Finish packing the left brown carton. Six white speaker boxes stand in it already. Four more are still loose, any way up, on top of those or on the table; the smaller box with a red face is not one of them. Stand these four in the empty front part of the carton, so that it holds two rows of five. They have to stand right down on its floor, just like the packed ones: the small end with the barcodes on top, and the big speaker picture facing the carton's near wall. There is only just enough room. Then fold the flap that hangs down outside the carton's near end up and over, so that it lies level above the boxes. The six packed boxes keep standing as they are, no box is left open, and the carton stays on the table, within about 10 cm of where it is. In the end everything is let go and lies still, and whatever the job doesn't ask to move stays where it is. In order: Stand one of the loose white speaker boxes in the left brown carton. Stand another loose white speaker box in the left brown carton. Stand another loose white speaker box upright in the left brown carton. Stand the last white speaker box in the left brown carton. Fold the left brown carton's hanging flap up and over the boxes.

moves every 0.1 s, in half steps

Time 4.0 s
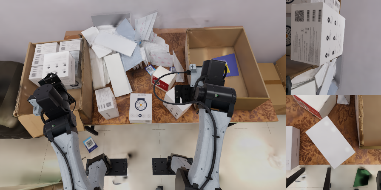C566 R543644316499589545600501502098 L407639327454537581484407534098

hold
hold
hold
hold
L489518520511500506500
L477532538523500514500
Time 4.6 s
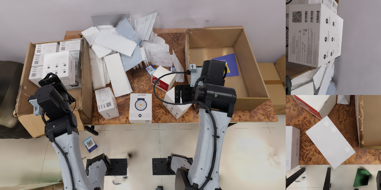C566 R543644316499589545600501502098 L406642327453535581485406531098

L468552548529500518500
L462544555535500522500
L470512549533502521500
L476504547533502521500
L477506544530504520500
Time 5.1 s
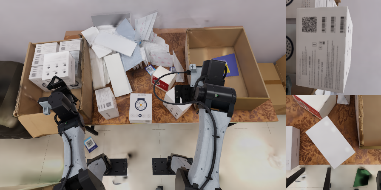C566 R543644316499589545600501502098 L400656335450521584491402519098

L478526541525504518500
L472528553517504515500
L468508565516504513500
L478484552514504512500
L479482550508504508500
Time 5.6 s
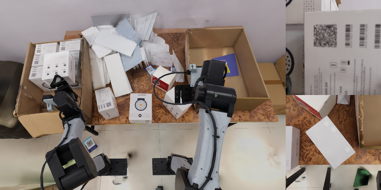C566 R543644316499589545600501502098 L395665343448515584494401514098

L482496544500504504500
L480512547494504500500
L487518536494504500500
L494482522497504503500
L499450513502504504500
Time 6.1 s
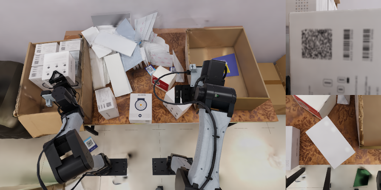C566 R543644316499589545600501502098 L392665348448515584494401514098

L501454513
L503464507
L504478505
L503476507502504504500
L503474507502504504500
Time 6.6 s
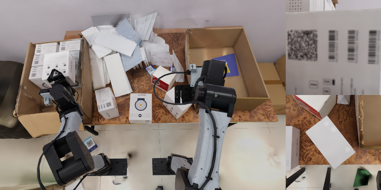C566 R543644316499589545600501502098 L392663349448516584494401515098

L503474507502504504500
L503474507502504506500
L504476505504504505500
L502476504506504504500
L502478504506502504500
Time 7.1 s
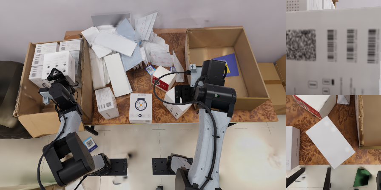C566 R543644316499589545600501502098 L392662349450517585495401516098

L501482502505502502500
L501488502
L501492502
L498494501
L498496501
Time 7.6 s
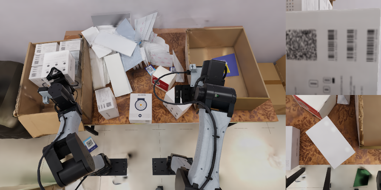C566 R543644316499589545600500502098 L392661349450515585495401515098

L498496501
hold
hold
hold
hold
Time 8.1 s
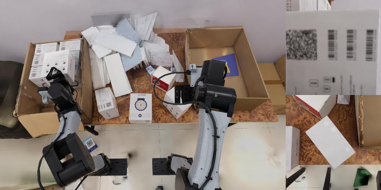C566 R543644316499589545600500502098 L392660350450514585496401514098

hold
hold
hold
hold
R496504502498494496493 L500502500500498500460
R493506505496486491493 L500502500500498500460
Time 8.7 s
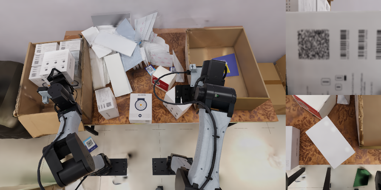C566 R543644316499589545600500503094 L392660350450514585496401514080

R492510506495480487500 L497474499497500499460
R489514509491476484500 L494442496497500499460
R492512506494480485500 L496432495496500500460
R492510506494478485500 L479424476487500499460
R493510505493476483500 L464422461476500499490
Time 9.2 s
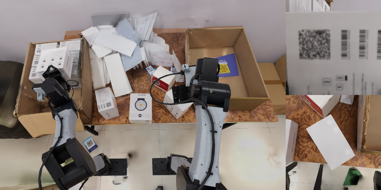C566 R541646317500591542599493515092 L390653349451521584494402521079

R493510505494480485500 L464438461476500499490
R492510506492478486500 L467448451468500496490
R491510504491476484500 L473464446458504493490
R493508503492480486500 L486480456462508492490
R493506503494478485500 L482478447462506492490
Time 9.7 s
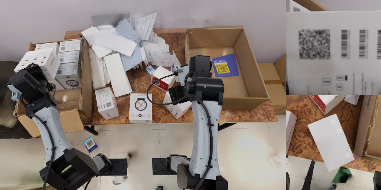C566 R539649319502592538595486528092 L380640340449536578492408538079

R494506500493476483500 L482488440457508490490
R494504500494480485500 L488496451460508488490
R493506503492478486500 L482496445459506489490
R493506503491478484500 L484504440453508487490
R494504500494480485500 L488512449457508485490
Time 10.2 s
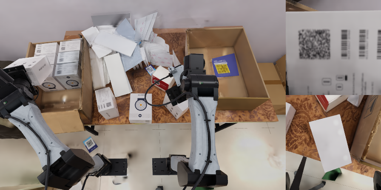C566 R538650320505593535589480540092 L373632330451554569490418556079

R494504500494478485500 L486510441455508486490
R495504498492480486500 L493514440455508486490
R496506500492480486500 L493516440457508485490
R496506500494484490500 L501522454467508488490
R497502499494488492500 L506528456471508486490
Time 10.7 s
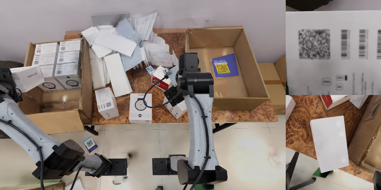C566 R537651321508594533583475550092 L369628320454567558489431572079

R497502497494488492500 L506530463473506487490
R497502497494488492500 L501524467476506488490
R497502497495490493500 L499522470478504489490
R498500496495492493500 L500520474481504491490
R497502497496492495500 L501522476481502491490
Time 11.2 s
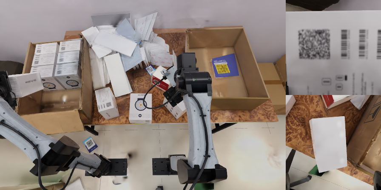C566 R536652321509594533580473554092 L367628315456574552489439578079

R497502497496492495500 L501524476483502490490
R497502497496492495500 L498522475483502490490
R497502497496492495500 L498522475484500492490
R499502498496494495500 L501524482485500491490
R499502498497496497500 L506526489488500492490
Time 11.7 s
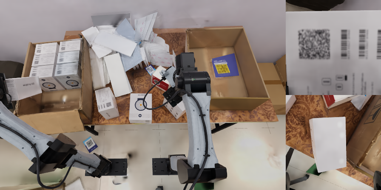C566 R536652321510594532578472556092 L367627312457576548490443581079

R499502498497496497500 L505526491490500491490
L502524495492500492490
R498498496 L502524495492500492490
R499498498 L501520497493500494490
R499498498 L501516497496500495490
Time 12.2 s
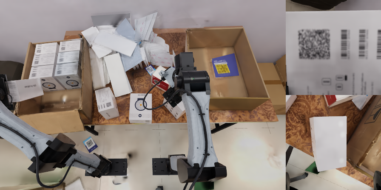C566 R536652321510594531577472558092 L367629312459579546489446583079

L501510497
L502506499
L502504499
hold
hold
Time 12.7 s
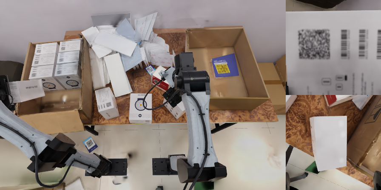C566 R536652321510594531577472558092 L367631312460580545488447584079

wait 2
L500496500
L500494500
L500494500
L500494500
L500494500
R501516513496500506500 L491518515494498502490
R500532526491498510500 L482544529488496503490
R499542535490498513500 L476558536482496503490
R500548541489498515500 L477572544479496502490
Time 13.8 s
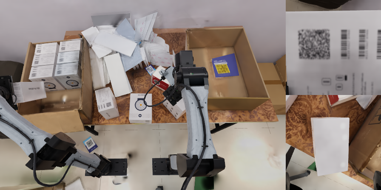C566 R536657324508596526577477559092 L366636314460582540488452587079

R498550542488496518500 L477580549478496500490
R497544536490496517500 L479580543480494499490
R496552536488498518500 L481584543480494498490
R496554536486498519500 L483584544480494498490
R497550534487498516500 L484572539480494499490
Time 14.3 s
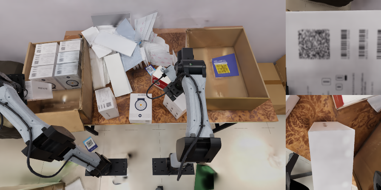C566 R537667330501599516578489561092 L364650323462587532488461591079

R497554529487498516500 L485578543480494498490
R495554526491498515500 L487584542478494498490
R495544519494498511500 L489572535480494499490
R494544511495500509500 L490574534478494500490
R493544505497500508500 L491574532478494500490
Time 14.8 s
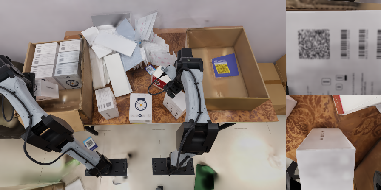C566 R537675335497599512578495562092 L363663331464590524488470595079

R494538500497500508500 L491568525478494500490
R494536502499500507500 L492564523481494501490
R494532502499500507500 L492552516484494502490
R494532500498500505500 L492542512486494502490
R494528500498500505500 L493538509486496502490
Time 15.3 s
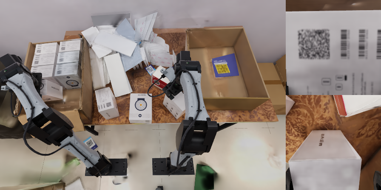C566 R537680335497599512578495562092 L362673337465592518488477596079

R494526500498500505500 L496538506486496502490
R497526497496500506500 L499534503486496502490
R496528495496500506500 L501530502486496502490
R495528493494500507500 L501532502487496499490
R494530492494500507500 L502536504487496499490
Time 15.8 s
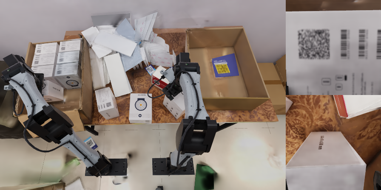C566 R537683336497599512578495562092 L362677338465593515487480597079

R494528492494500507500 L503534501487496499490
R494526492494500507500 L504526500487498499490
R493518494494500507500 L504520498489498500490
R493514494496500506500 L504516498489498500490
R493514494494500507500 L505516496489498500490
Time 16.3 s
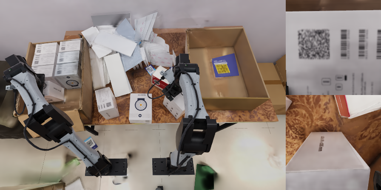C566 R537685336497599512578495562092 L361679338465593514487481597079

R495514493494500507500 L505516496489498500490
R495514493494500507500 L506516498489498500490
R494512492495500504500 L505514496491498499490
R497508493 L504510494493498499490
R498504496 L503510492495498498490
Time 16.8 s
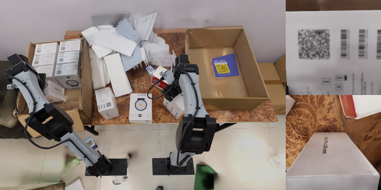C566 R536686335494599509578498562092 L362679339464593512487483598079

L503510492
L503510492
L503510492
L503510492
L503510492
L503510492
L503510492
L501508493
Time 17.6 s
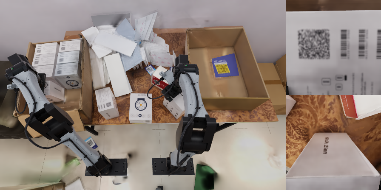C566 R535686335494599509578499562092 L362679339464593511486483598079

R502500499500500500460 L504508494495500498514
R502500499500500500460 L502508495495500498507
R502500499500500500460 L502508495497500497506
R502500499500502500460 L503506497
R502500499500502500460 L503504497
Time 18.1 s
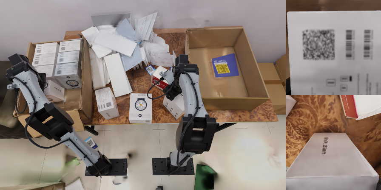C566 R535686335494599509578499563075 L361680339464593510486484598086

L504504498
L504504498
R486470488503502501490 L511480495
R470438480506502500490 L517456493504502498500
R470416475508516508490 L530438494507504495500
R474394474511528515490 L540424497512506493500
R485390485515538520490 L561424501520510485500
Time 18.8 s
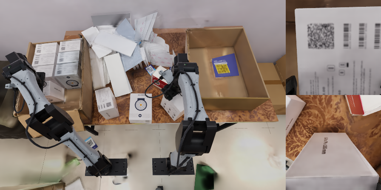C566 R532680332491599509582502557075 L364676337467594510486485598086

R489400489513544525490 L580428506525516477500
R490418491508546529490 L595428510529520471500
R485428495504548531490 L603426514530522468500
R476430499506546534490 L607430518532524467512
R470430506506546536490 L609436522532526467512
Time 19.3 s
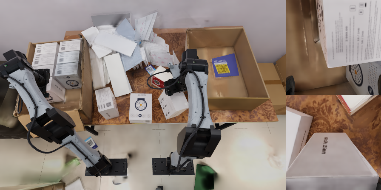C566 R532671332480597514594515531075 L379669338487597522491477597094

R466434512505544539490 L608438525533526465507
R462436518503544540490 L607436527534526467500
R458440524500542543490 L607436529536526466500
R453448528499542546490 L610436530536526466500
R451456533496540547490 L609434533536526466500
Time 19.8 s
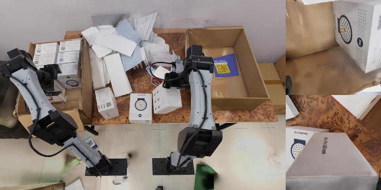C566 R528664335466592519594534505075 L396664342511594534496466594097

R448458537494540548490 L607434534536524466500
R447454544495538550490 L607436534535524464500
R443452545495536552490 L606436532537524463500
R442452548494536554490 L604434533537524463500
R441450550494534554490 L604432533537524463500
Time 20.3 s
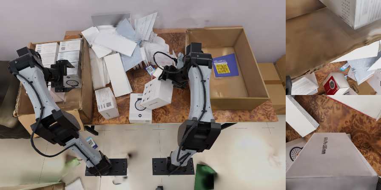C566 R522663342451585520582553479075 L412661348535584541497457590097

R440448555492532555490 L602432538539524462500
R439446556491530558490 L604432537539526462500
R437444556491528558490 L600432537539524462500
R437442552490528558490 L598432538539524462500
R439438551488526559490 L597436536538524461500
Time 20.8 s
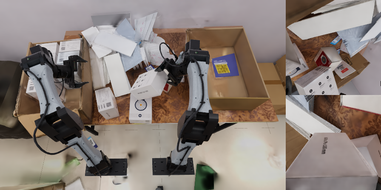C566 R516663351437574522561565455075 L429658353558569543498449586097

R439434551488524561490 L597438536537524459500
R442428552488522561490 L594442535537526459500
R444426549488520561490 L592444533534526458500
R452426535495512552490 L565450527529518466500
R457424531498508548490 L557460524526518468500
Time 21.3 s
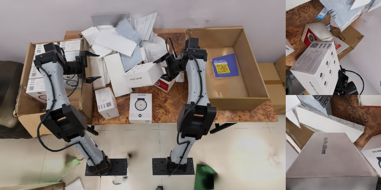C566 R512661359426562526535569437075 L445654358575551541498439579097

R461422527498506546490 L552468522522516469500
R464422528499506546490 L552472522520516470500
R467426520503502540490 L546474518518514475500
R470426517505500537490 L541472516518512475500
R473426513506498536490 L533472512517510478500
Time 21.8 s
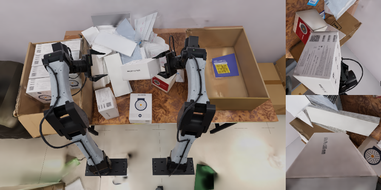C566 R510659363420554527521567429075 L452654361583541538496436577097

R476428514507498534490 L531474511517510478500
R479428511507498534490 L531472511516510481500
R481426512509498531490 L530474509516510481500
R481426512510498530490 L530476509514510481500
R481426512510498530490 L529476507513510479500
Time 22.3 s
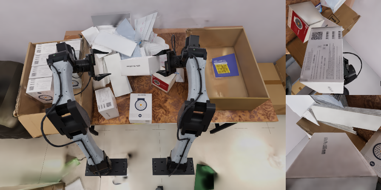C566 R510657365418549528513565425075 L456654362586535536496434575097

R482430508511496528490 L523476508514510481500
R481432506514494524490 L515476505513508484500
R482436503516492524490 L510474504512506486500
R481438501517490521490 L510470502515504489500
R481438501517490521490 L510466502515504489500
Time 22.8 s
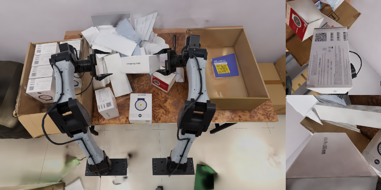C566 R510656366416547529509564424075 L457655363588533535495435575097

R481440501517490519490 L509466501515504489500
R482444499517492519490 L508468499511504491500
R483456496511492517490 L508474499510504494500
R487468495507494512490 L506480498507502497500
R490476491504496509490 L504484498506502500500
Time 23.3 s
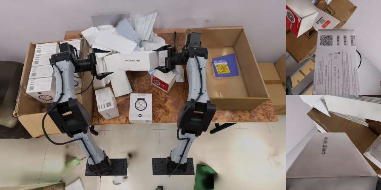C566 R509651367413539529507569428075 L458652363590527534492432573097

R493482494502498506490 L502488499
R496488495 L499490498
R498492494 L499494498
R498494494
R500494494
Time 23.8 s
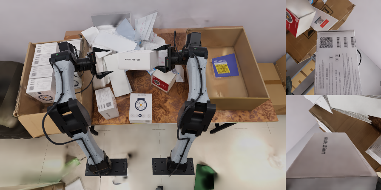C566 R508649367412537529506570428075 L458651363590527535493430571097

R500496496
R500498496
hold
R500506500
R503506501
